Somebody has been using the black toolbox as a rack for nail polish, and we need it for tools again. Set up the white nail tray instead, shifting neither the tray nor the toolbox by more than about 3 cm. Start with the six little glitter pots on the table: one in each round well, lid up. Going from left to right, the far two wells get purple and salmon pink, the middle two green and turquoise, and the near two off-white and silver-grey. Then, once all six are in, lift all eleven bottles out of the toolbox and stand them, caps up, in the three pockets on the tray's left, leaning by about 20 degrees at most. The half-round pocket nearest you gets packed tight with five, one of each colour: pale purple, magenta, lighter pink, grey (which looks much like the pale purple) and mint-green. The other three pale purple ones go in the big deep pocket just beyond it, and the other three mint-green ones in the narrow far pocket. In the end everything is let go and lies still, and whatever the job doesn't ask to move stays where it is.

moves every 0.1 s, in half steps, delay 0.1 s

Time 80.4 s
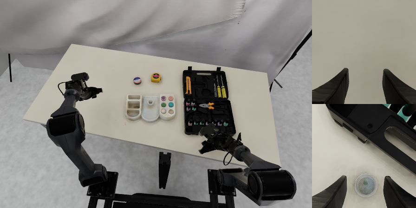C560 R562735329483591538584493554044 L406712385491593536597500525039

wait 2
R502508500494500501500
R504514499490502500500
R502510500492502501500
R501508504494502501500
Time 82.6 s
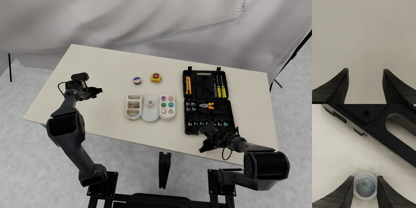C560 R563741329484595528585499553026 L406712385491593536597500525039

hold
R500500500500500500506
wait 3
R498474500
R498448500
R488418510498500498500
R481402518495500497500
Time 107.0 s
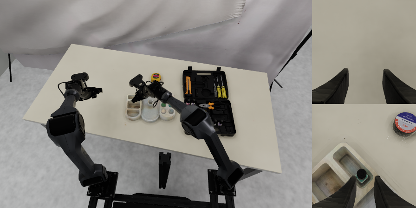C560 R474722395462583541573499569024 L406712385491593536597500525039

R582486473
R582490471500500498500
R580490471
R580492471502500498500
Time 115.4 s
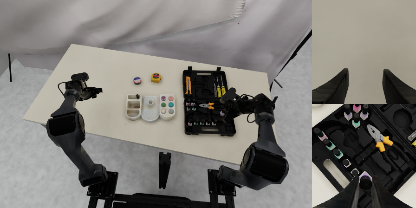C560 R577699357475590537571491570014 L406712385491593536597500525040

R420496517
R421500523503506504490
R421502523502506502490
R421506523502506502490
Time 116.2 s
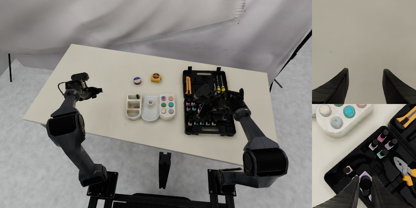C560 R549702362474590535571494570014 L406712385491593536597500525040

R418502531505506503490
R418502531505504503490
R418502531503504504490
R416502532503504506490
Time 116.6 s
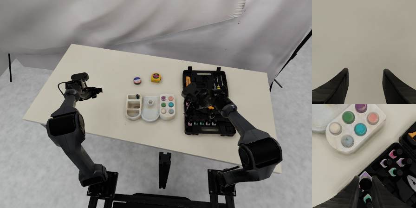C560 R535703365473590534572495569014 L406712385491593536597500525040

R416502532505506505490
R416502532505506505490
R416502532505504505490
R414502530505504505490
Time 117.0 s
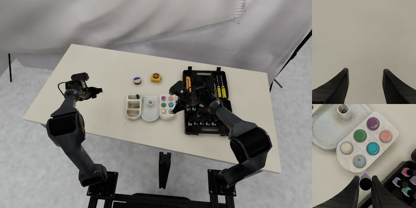C560 R521705369473590534573496569014 L406712385491593536597500525040

R414502530505504505490
R414500530503504506490
R414500530503504506490
R414500528503502506490
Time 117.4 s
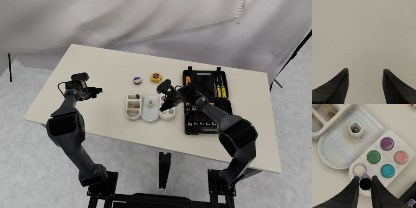C560 R507707373471589535573497568014 L406712385491593536597500525040

R415502526
R417504523
R417504523501504504490
R417504523
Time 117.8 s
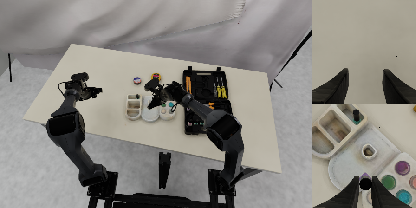C560 R493709377471589535573498568014 L406712385491593536597500525040

R417504523
R418502521
R446498514
R454500513
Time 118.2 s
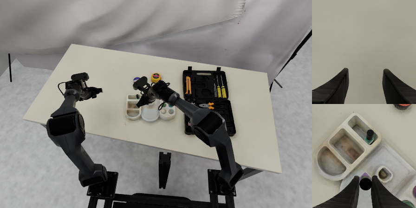C560 R479711380470589535574498568014 L406712385491593536597500525040

R456500514501502504490
R454500515
R463498511
R475502507
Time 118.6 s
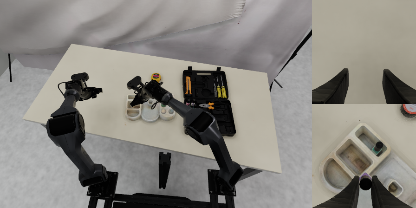C560 R473713382470589534574499567014 L406712385491593536597500525040

R483506507
R485508507
R485508507
R485506507
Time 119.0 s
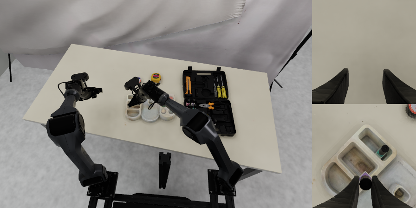C560 R471716382471590534574499567014 L406712385491593536597500525040

R485504507
R485502509505502505490
R487496508505500505490
R489492508505500505490
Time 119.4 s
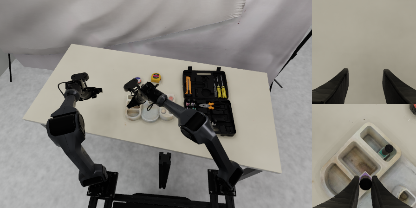C560 R469718382471590533574499567014 L406712385491593536597500525040

R491490508505500505490
R491488508505500505490
R491486508505500505490
R491486508505500505490
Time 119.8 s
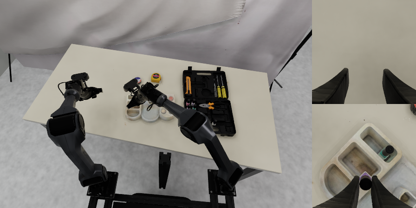C560 R469718382471590534574499567014 L406712385491593536597500525040

R493488505
R496490503
R498494502
R500496500
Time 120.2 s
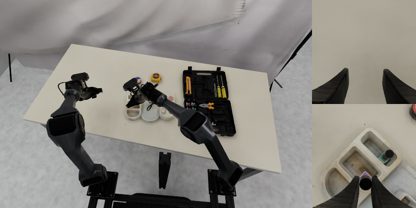C560 R468718383469588535574499567014 L406712385491593536597500525040

R502496500
hold
hold
hold
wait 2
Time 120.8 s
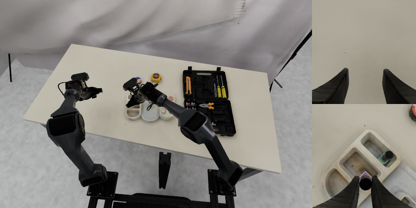C560 R468717383469588535574499567014 L406712385491593536597500525040

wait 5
R502506500498502498490
R504514501
R500530502495502497490
R500542502495500495490
R499544504495500495490
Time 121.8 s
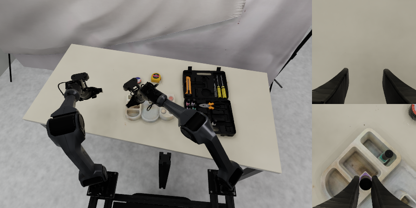C560 R469719383470589535574499567014 L406712385491593536597500525040

R499542504495500495490
R497534505
R497528505497500496490
R497526505
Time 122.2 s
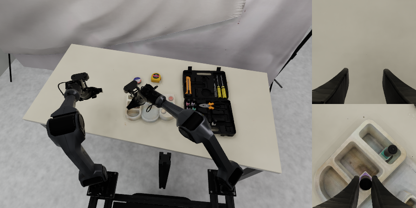C560 R469724383472590533574499567014 L406712385491593536597500525040

R499526504497500496490
R498528502
R498526502
R498520502
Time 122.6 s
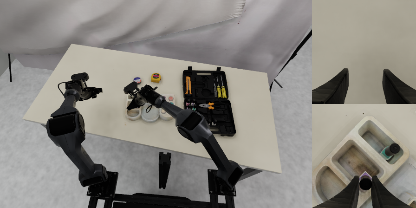C560 R469727383473591532574499567014 L406712385491593536597500525040

R498514502
R498512500
R498514500
R498514500
R498514500
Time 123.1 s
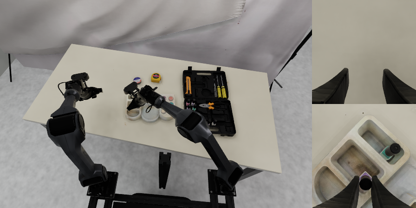C560 R469727383473591532575499567014 L406712385491593536597500525040

R498510500
R498504500
hold
R498496500
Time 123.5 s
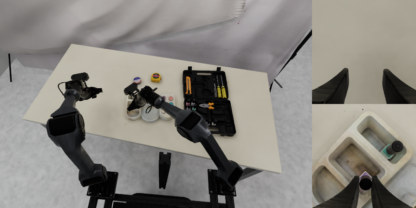C560 R468729383473591532574499567014 L406712385491593536597500525040

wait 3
R500500500498500498514
hold
R502498500
R506500497498500498491
R504492497500500500491
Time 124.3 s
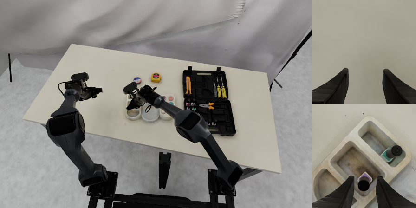C560 R468728384473591532575499567022 L406712385491593536597500525040

R504486497500500502495
R516472499
R526458499
R551460503502500502508
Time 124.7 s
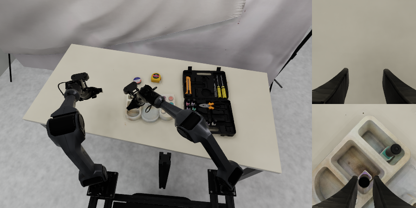C560 R469725383473591532574498567018 L406712385491593536597500525040

R572468507502500502508
R585480509502500502505
R585488511
R585490509
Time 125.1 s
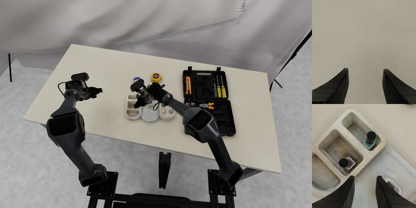C560 R481722384474591533574497567025 L406712385491593536597500525040

R583492507503498504500
R583492507
R583492507503498506500
R585494507505498505500
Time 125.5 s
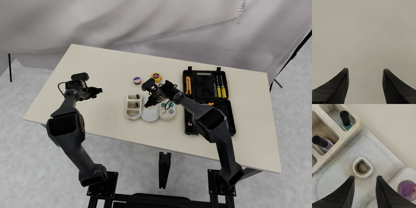C560 R495721385472590534574497568025 L406712385491593536597500525040

R585494507505498503500
R583494507
R582494505503500504500
R584494505503500506500
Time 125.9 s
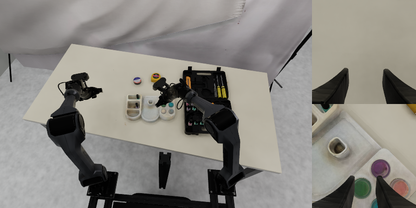C560 R509721387471589535573497569025 L406712385491593536597500525040

R584496505505498505500
R584496505505498503500
R584496505
R584496505505500503500
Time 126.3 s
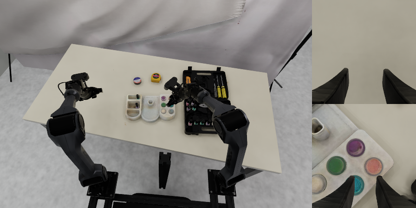C560 R522721387470588536572497569025 L406712385491593536597500525040

R584496505
R582498505
R580500504503500504500
R555500500
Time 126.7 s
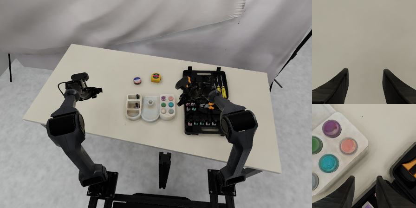C560 R536721389469587538572496569025 L406712385491593536597500525040

R548502497
R544504496501498504500
R546506496
R535504494
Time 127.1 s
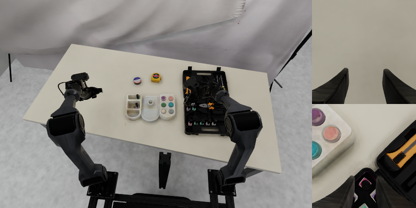C560 R544721390468586539572495570025 L406712385491593536597500525040

R525508491
R519512490
R516516489
R515518491
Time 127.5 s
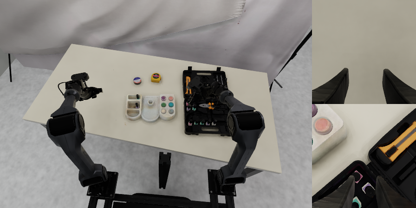C560 R547722390467586539571495570025 L406712385491593536597500525040

R515520491
R515522493
R515524495
R511520496
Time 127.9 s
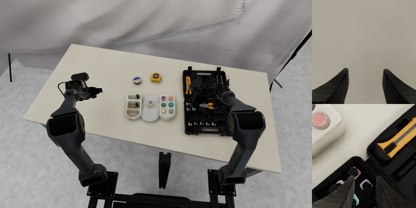C560 R549724390467586539571495571025 L406712385491593536597500525040

R507514495
R505512493
R503512493
R503512493
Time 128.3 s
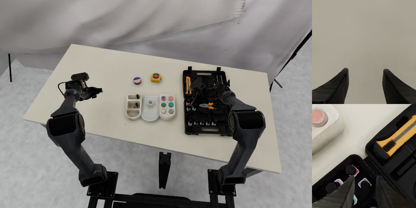C560 R550724390467586539570495571025 L406712385491593536597500525040

R503510495
R503508495
R501506496
R502504498
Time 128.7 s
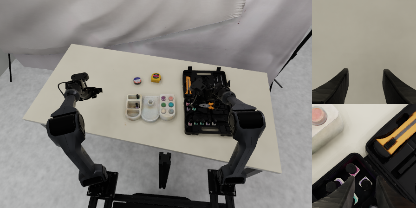C560 R550725390466586538571497570025 L406712385491593536597500525040

hold
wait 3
R500506502
R503512504
R503516504498500498500
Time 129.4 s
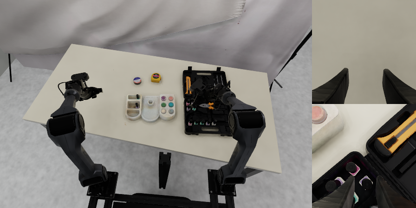C560 R550726390466586538571497570025 L406712385491593536597500525040

R503518504
R500516502496500499500
R501514504496500499500
R501508504
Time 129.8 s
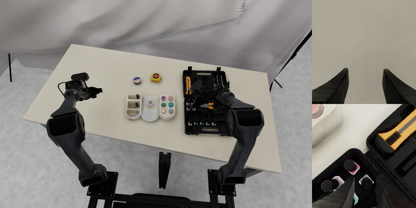C560 R551730389467587536572499570025 L406712385491593536597500525040

R499502504
R499496504
R499496504
R499496504
R499496504
R499496504502498500481
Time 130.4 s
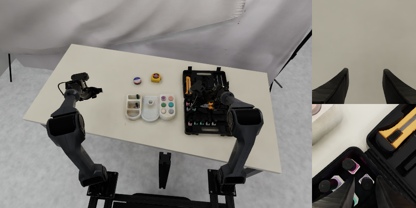C560 R551731389467587535572499570025 L406712385491593536597500525040

R498496502502498500481
R498498500500498500492
R498498502500500500494
R498498500500500500494
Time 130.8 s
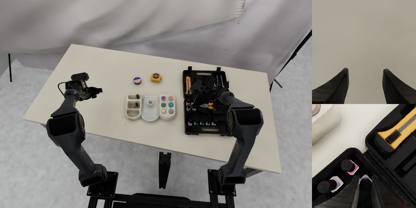C560 R551730390467587536572498570014 L406712385491593536597500525040

R498500498500500500494
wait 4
R500492498
R502482498504500501490
R501460494508500501490
